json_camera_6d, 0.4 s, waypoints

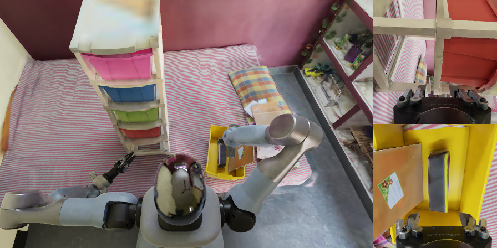R 239 122 1240, 6 20 98, -99 -11 8, 73. L -304 177 1176, 64 -63 43, 0 -57 -82, 42. Camera 1313, 2 -52 -86
{"right": {"position": [0.239, 0.122, 1.240], "rotation": [-0.121, 0.974, -0.190, -0.991, -0.108, 0.080], "gripper": 0.073}, "left": {"position": [-0.304, 0.177, 1.176], "rotation": [-0.765, -0.531, 0.365, -0.001, -0.566, -0.825], "gripper": 0.042}}

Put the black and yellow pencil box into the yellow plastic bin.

{"done": true}
